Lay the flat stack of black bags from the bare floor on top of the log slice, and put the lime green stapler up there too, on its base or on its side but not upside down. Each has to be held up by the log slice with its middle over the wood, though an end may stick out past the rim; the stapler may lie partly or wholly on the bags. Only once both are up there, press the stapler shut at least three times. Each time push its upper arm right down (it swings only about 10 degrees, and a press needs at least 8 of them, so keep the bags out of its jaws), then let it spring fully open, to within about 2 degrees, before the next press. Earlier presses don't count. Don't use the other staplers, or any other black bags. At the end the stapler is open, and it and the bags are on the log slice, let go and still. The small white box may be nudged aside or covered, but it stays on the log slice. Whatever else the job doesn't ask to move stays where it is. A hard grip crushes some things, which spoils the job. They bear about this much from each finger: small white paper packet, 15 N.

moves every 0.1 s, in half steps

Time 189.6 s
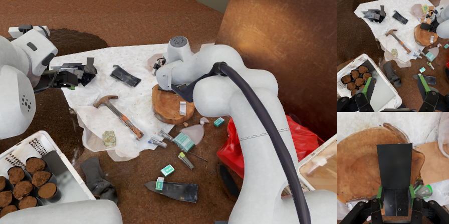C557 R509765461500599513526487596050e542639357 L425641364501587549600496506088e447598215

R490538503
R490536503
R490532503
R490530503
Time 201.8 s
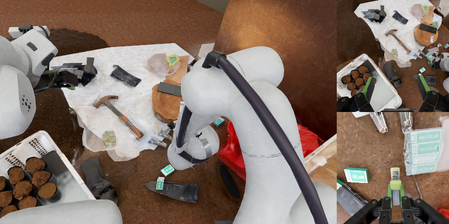C557 R518777373500600500574500567015e532609342 L425641364501587549600496506088e447598215

R489348529504506500490
R479372563504508500490
R469404594506512500490
R459448628508514502490
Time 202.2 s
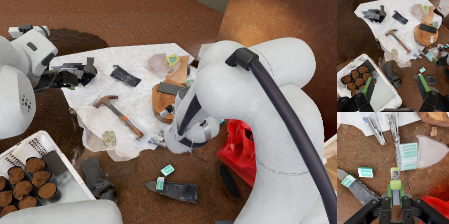C557 R515754383500600503576498565015e538593331 L425641364501587549600496506088e447598215

R448484653508516502490
R441508669508516502490
R437524680508516500490
R435536680508514500490
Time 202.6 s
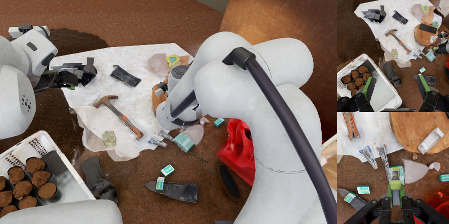C557 R509748401499600508579496561015e537594332 L425641364501587549600496506088e447598215

R435544676508514500490
R439550663506514500490
R440552653506514500490
R447562635506512500490
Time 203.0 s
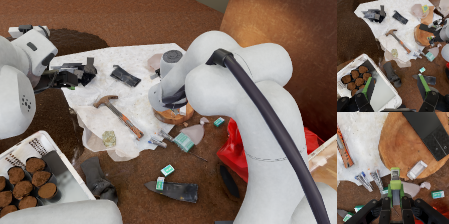C557 R502750426500599511583494556015e534606341 L425641364501587549600496506088e447598215

R454574619506510500490
R465586590504508500490
R472594568502506500490
R478588547
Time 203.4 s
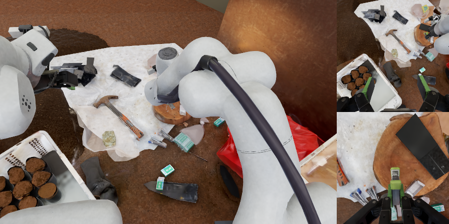C557 R498756436500599513584493554015e531616346 L425641364501587549600496506088e447598215

R484580535
R487562527
R489548523
R489538521
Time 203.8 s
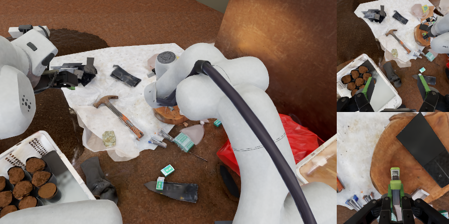C557 R497764438500599513584493554015e530623349 L425641364501587549600496506088e447598215

R489536521
R491536519
R491538517
R491540517
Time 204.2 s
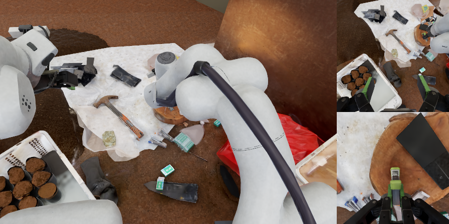C557 R497765439500599513584493554015e530624349 L425641364501587549600496506088e447598215

R491540517
R491536517
R491534517
R493530516
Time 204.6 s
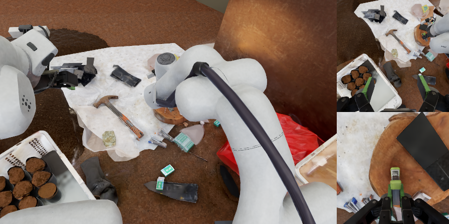C557 R497766439500599513584493554015e530626350 L425641364501587549600496506088e447598215

R493530514
R493526514
R493520512
R495510510
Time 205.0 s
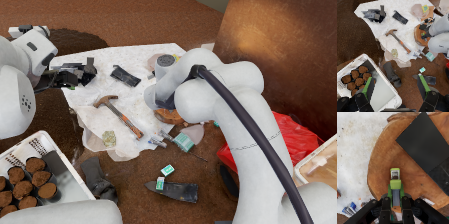C557 R497769440500599513585493552015e529629350 L425641364501587549600496506088e447598215

R496502506
R496500506
R498500504
hold
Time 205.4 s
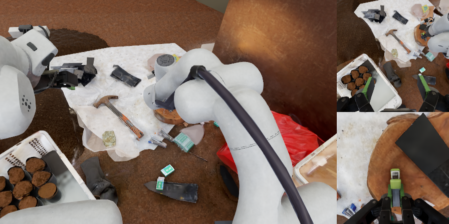C557 R496770441500599513585493552015e529630351 L425641364501587549600496506088e447598215

hold
hold
R500498500502500500518
R500498500502500500518
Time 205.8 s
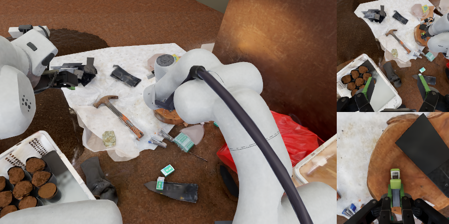C557 R496770441500599513585493552019e529630351 L425641364501587549600496506088e447598215

R500478496502500500518
R501456490500500500509
R499438490
R497422490
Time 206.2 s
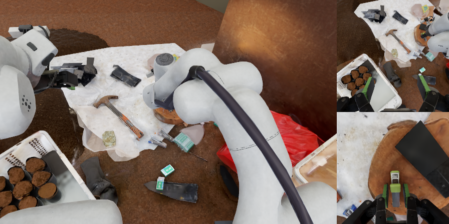C557 R495767443500599515585492552033e528629350 L425641364501587549600496506088e447598215

R497428490
R499444486
R501460486494500498500
R501472486494500498500
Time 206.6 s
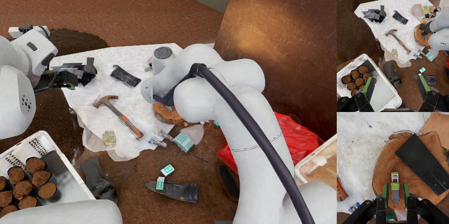C557 R493761445499599516585492552033e529626349 L425641364501587549600496506088e447598215

R501476490
R498476494
R498476496
R500480492
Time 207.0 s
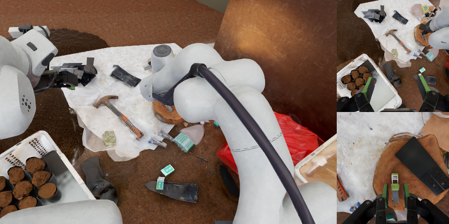C557 R493759446500599516585492552033e529626349 L425641364501587549600496506088e447598215

R501484490
R503488486
R505488486
R505488486
R505488486
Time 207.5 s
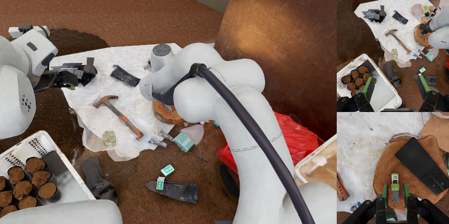C557 R493759446500599515585492552033e529626349 L425641364501587549600496506088e447598215

R503488488
R501488490
R502488492
R502492492
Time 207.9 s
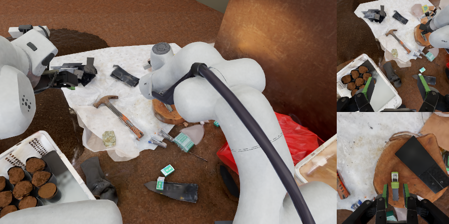C557 R493758445501599514585492552033e529625349 L425641364501587549600496506088e447598215

R502496492
R502500492
R502502492
R502502496
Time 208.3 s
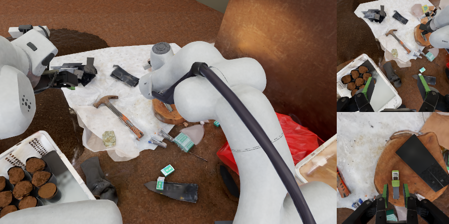C557 R493758444501599513585493552033e529624349 L425641364501587549600496506088e447598215

hold
hold
R500498504
R500500504
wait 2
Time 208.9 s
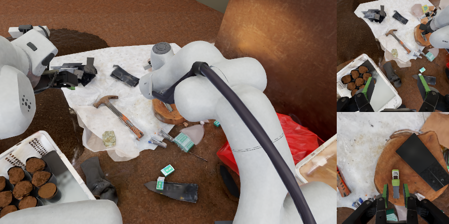C557 R493758444500599513585493552033e529624348 L425641364501587549600496506088e447598215

hold
hold
hold
hold
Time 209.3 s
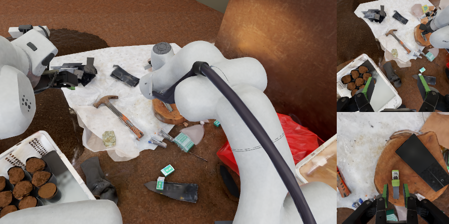C557 R493758444500599513585493552033e529624349 L425641364501587549600496506088e447598215

R498500504500500500468
R496500508500502500468
R495514512500502500469
R493526516500502500485
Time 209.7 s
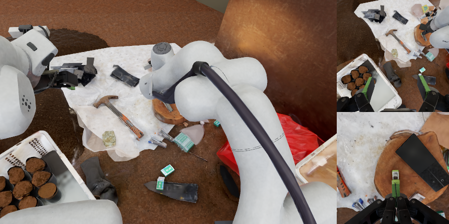C557 R493758444500599513585493552001e529624349 L425641364501587549600496506088e447598215

R493528518
R495536516
R497540514
R497540514
